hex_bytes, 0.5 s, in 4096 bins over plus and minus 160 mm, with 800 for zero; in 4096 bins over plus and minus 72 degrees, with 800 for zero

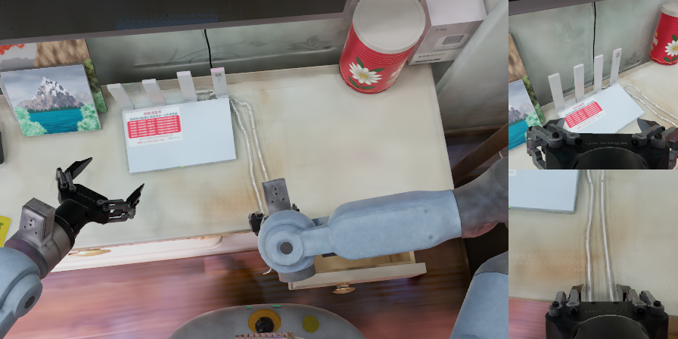R 33 1183 229, -7 94 33, 98 0 22, 48. L -237 1000 267, 36 62 70, 89 0 -45, 103. Camera 1558, 0 97 26, 100 0 0

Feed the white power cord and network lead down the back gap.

8067E882B8018017FF89E800800800800800800000
